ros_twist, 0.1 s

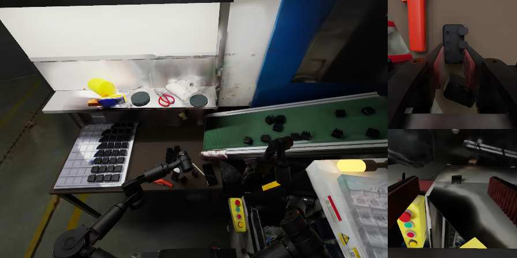R 438 -433 106, 0 0 -100, 2 -100 0, 86. L 486 96 35, 8 18 -98, 91 -42 0, 21. Camera -59 -26 1216, 64 -1 -77, -3 -100 -1

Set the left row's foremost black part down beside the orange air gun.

right_twist: {linear: {x: 0.000, y: 0.000, z: 0.000}, angular: {x: 0.00, y: 0.00, z: 0.00}}
right_gripper: {position: 0.086}
left_twist: {linear: {x: -0.013, y: -0.010, z: -0.019}, angular: {x: -0.03, y: -0.01, z: -0.02}}
left_gripper: {position: 0.044}
